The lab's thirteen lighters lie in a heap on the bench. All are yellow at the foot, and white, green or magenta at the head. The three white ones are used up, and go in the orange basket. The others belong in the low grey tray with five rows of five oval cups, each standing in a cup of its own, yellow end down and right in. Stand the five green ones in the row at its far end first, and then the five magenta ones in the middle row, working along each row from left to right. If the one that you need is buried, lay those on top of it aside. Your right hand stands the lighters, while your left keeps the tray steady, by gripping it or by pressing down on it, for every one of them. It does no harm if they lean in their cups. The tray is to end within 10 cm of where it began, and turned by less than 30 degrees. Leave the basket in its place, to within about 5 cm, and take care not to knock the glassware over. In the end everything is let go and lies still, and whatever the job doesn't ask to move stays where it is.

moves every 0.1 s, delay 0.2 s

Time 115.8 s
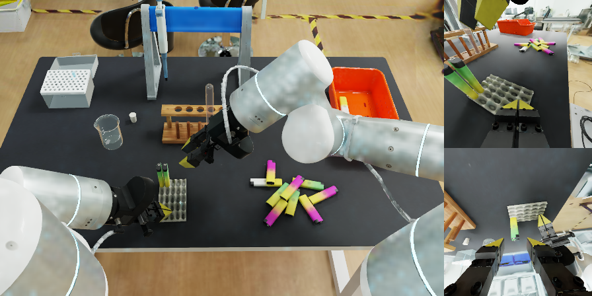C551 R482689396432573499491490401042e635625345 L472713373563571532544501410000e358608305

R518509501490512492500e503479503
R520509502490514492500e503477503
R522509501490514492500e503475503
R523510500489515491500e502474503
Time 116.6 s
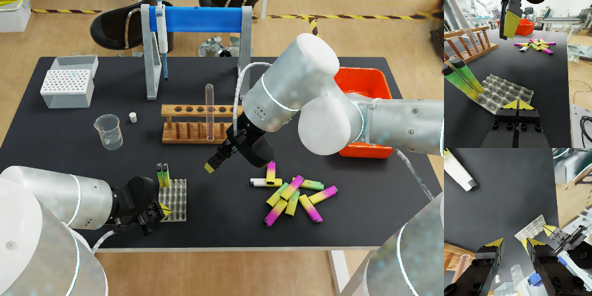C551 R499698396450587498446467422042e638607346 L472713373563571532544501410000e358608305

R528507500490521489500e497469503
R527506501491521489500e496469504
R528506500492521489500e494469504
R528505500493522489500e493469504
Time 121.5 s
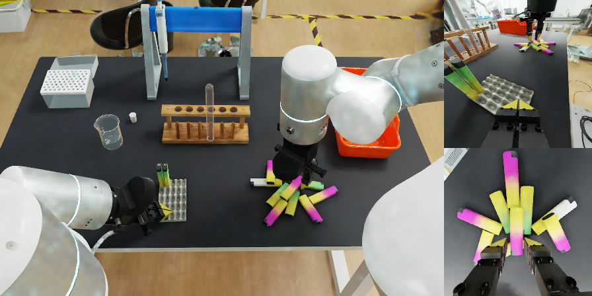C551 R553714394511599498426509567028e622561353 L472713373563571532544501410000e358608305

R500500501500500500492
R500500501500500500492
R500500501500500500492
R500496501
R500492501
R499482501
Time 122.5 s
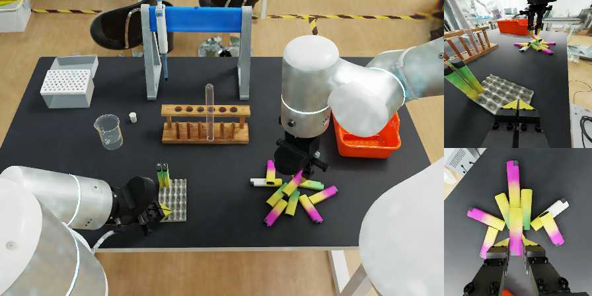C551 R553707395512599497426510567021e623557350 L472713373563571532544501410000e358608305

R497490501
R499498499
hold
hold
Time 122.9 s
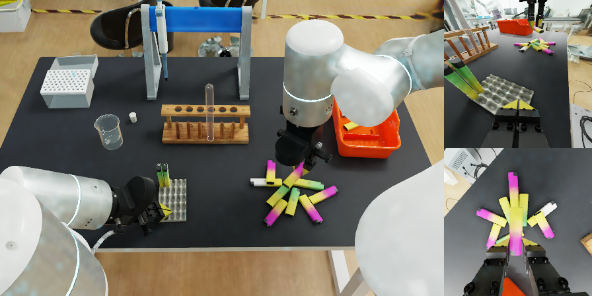C551 R553700395511599498426509567021e624553345 L472713373563571532544501410000e358608305

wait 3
R508503496501505500490e502498496
R528512486501517502490e508495486
R554522470501532504490e514491474
R577528455500544503490e518488464
R585526445500546502490e518487461
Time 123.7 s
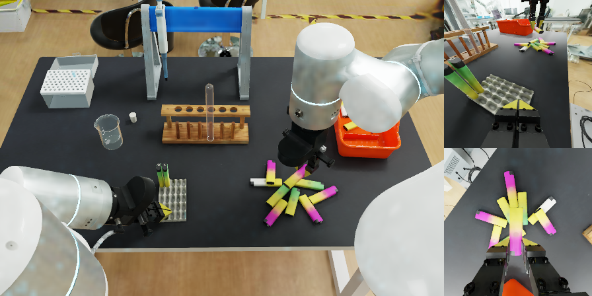C551 R557702393507600500438504578020e625551342 L472713373563571532544501410000e358608305

R574519447500540502490e514489464
R552512457499527501490e509492475
R526507475498512500490e504496488
R508503490499503500490
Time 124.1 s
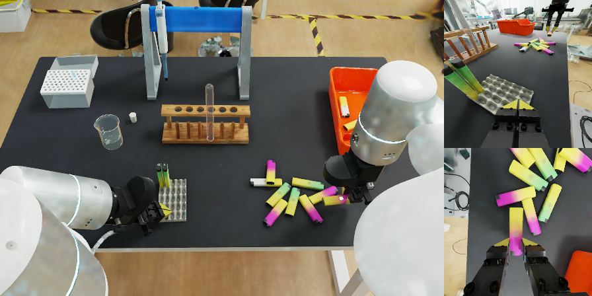C551 R583709378501600501490499600020e631547330 L472713373563571532544501410000e358608305

R501501498
hold
hold
hold
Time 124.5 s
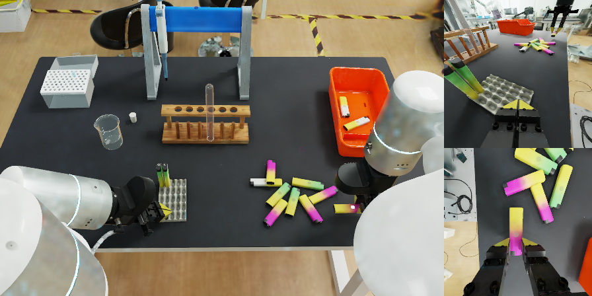C551 R587710374501600500497500600020e632547328 L472713373563571532544501410000e358608305

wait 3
R500505500
R500509500
R501511500
R502511501
R502510501
R502509502
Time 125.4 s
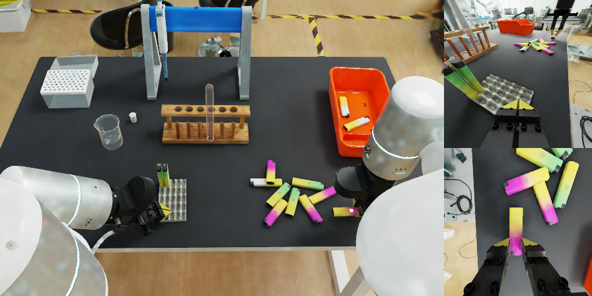C551 R586713373500600500497500600020e633549329 L472713373563571532544501410000e358608305

R502505502500500499514
R502502501500500499510
R501500501500500499506
R502500502
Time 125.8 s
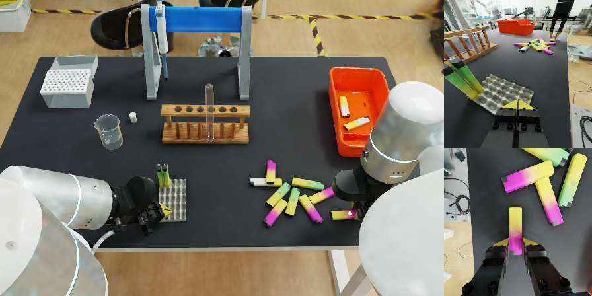C551 R586716373501600499497501600026e633551331 L472713373563571532544501410000e358608305

hold
hold
R500490501
R500480501
R499466500500500501512
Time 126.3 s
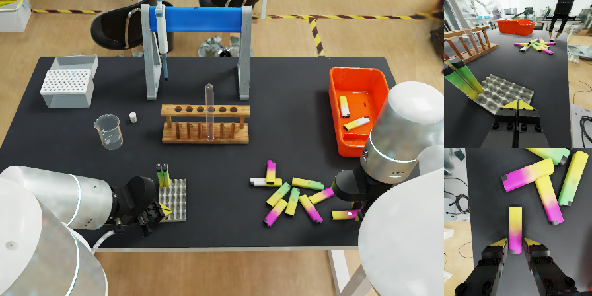C551 R587715373502600499497501600030e632550331 L472713373563571532544501410000e358608305

R497458499500500501512
R497471500501501501508
R496487501
R497498500
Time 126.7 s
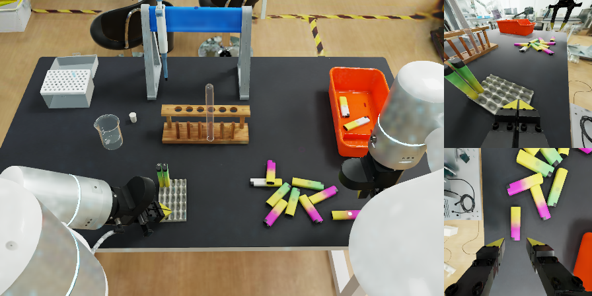C551 R588704373502600499496501600040e630542323 L472713373563571532544501410000e358608305

R498499500
R498500499
hold
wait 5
R498500501e500500500
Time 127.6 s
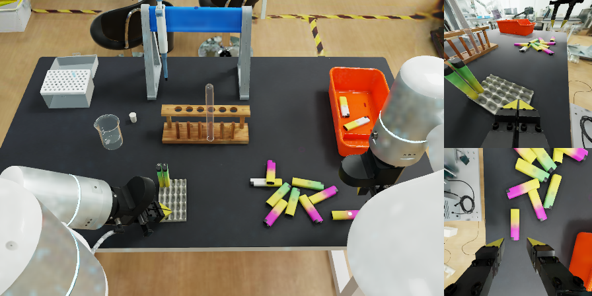C551 R587702373501600499496501600041e630540321 L472713373563571532544501410000e358608305

R493500503499501503500e504504499
R486499506499501508500e509509497
R480499509499502512500e514515495
R478500510499503514500e517520493
R476500513499504516500e520524492
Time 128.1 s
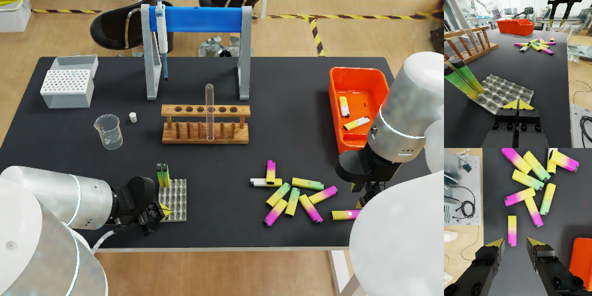C551 R582702376493600498497501600041e632543320 L472713373563571532544501410000e358608305

R476499516499505518500e521528491
R479499518500505520500e522531490
R482500519501506520500e521533490
R485503518501507520500e520535490
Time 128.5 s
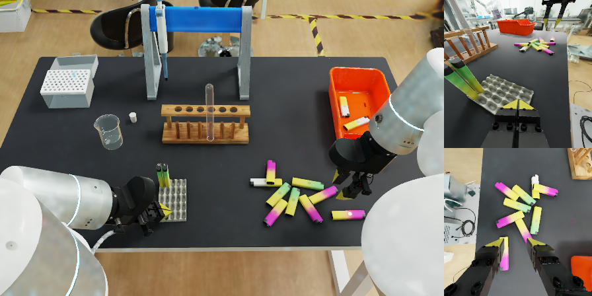C551 R571701382469595498501502600041e640553317 L472713373563571532544501410000e358608305

R488504517502507519500e519536490
R492507515502508518500e517536489
R494508513502508517500e514535490
R496510510501507515500e512532491
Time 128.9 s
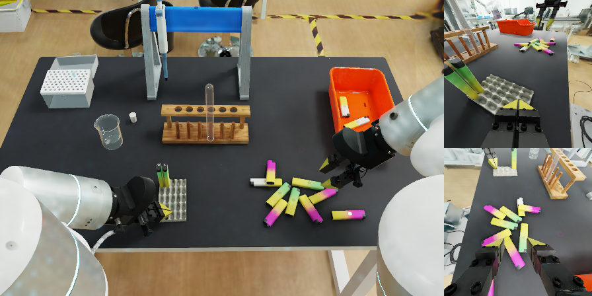C551 R564701390443582505509500600041e647566314 L472713373563571532544501410000e358608305

R498511507501506512500e509528492
R500511505501506509500e507523493
R501509503501505506500e505517495
R501506501501503504500e503510497
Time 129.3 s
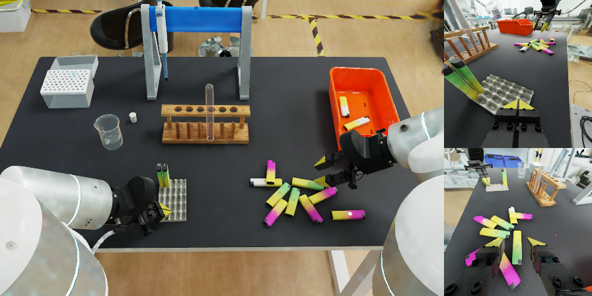C551 R562704394428569513518500598041e652578310 L472713373563571532544501410000e358608305

R500503500e501504498
R500502498
hold
hold
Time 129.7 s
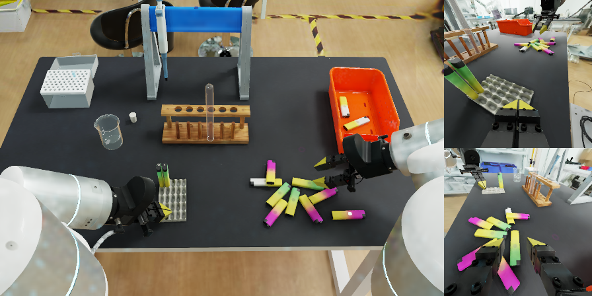C551 R562706395426565516522500598041e653582309 L472713373563571532544501410000e358608305

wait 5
R498505501500500500489
R496510502500500500489
R495514502500499500493
R496515502
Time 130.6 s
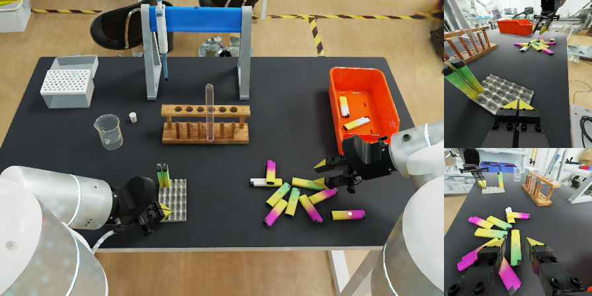C551 R562707395426565517522500598035e653584309 L472713373563571532544501410000e358608305

R498512502
R498509501
R499507502
R499506502
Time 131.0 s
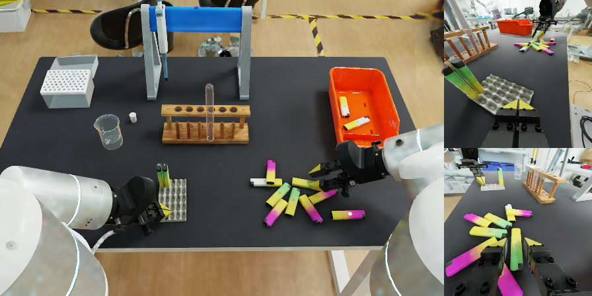C551 R560711395425565516521500598031e653588312 L472713373563571532544501410000e358608305

R499506502
R499506501
R499505501
R500504501
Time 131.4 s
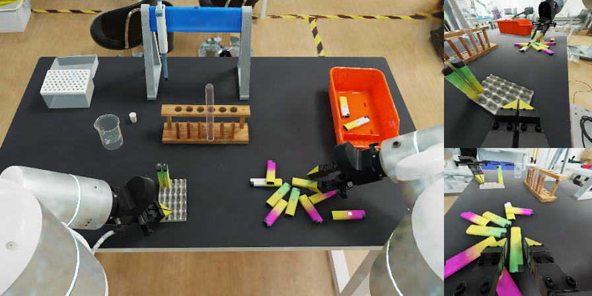C551 R559713395425565516521500598031e653590313 L472713373563571532544501410000e358608305

R501502501500500499481
R501501501500500499481
R500501501500500500489
R500500501500500500492
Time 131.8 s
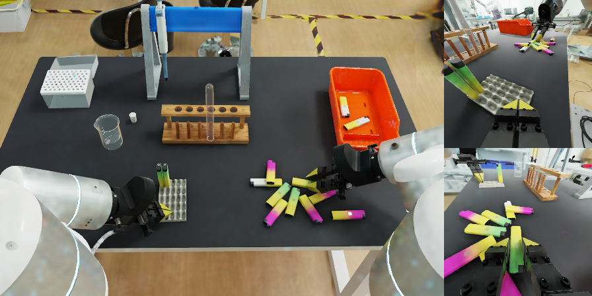C551 R559715396426565516521500598022e653591313 L472713373563571532544501410000e358608305

R501500501500500500492
R501500501500500500492
R500496501
R500492501
R500482500
R498474500
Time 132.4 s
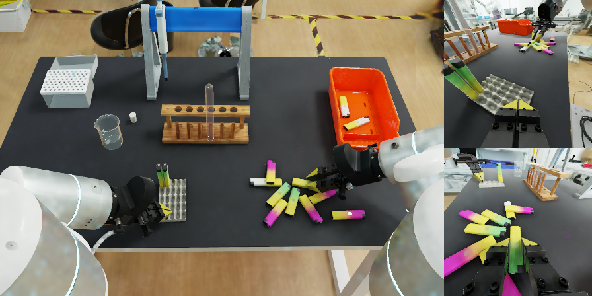C551 R559714396426565516521500598020e653590313 L472713373563571532544501410000e358608305

R499468501
R498465501
R498477501
R498490501
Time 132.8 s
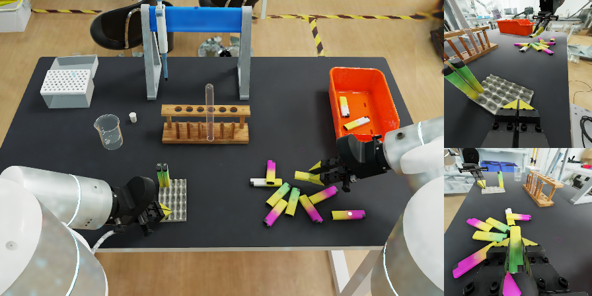C551 R559705395426566516521500598020e652583312 L472713373563571532544501410000e358608305

R497497500
R498498500
hold
hold
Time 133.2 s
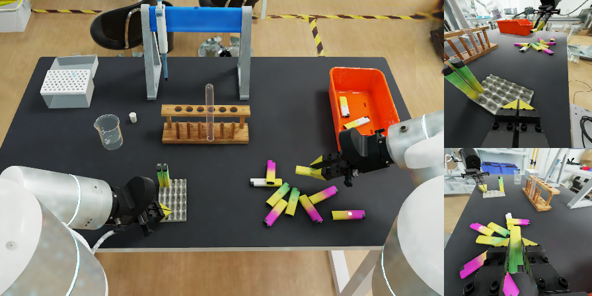C551 R559701396426565516521500598020e652579310 L472713373563571532544501410000e358608305

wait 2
R498500500500499500490e500500501
R492499500503495500490e500504502
R484498500508490500490e501509504
R476498501512486500490e501515507
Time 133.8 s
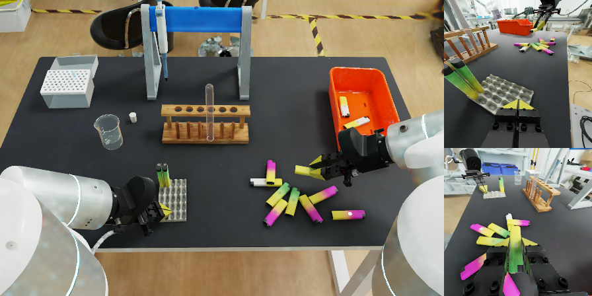C551 R558701395425565515519499598020e652580310 L472713373563571532544501410000e358608305

R469497500515482501490e501519509
R463497499518478501490e501524511
R459496498522475501490e500527513
R455496497525472502490e499531514
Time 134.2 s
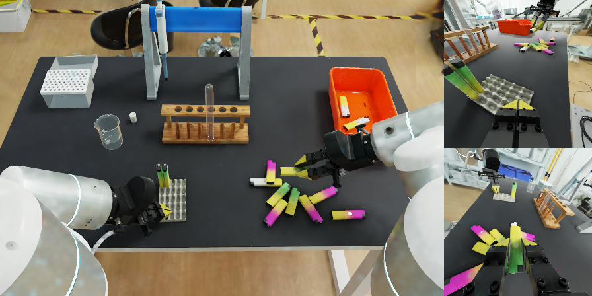C551 R547700394422562510497481598020e653586313 L472713373563571532544501410000e358608305

R452495495527470502490e497533515
R452496495530469502490e496536516
R452496494532468503490e494537517
R452497494533468503490e492538518
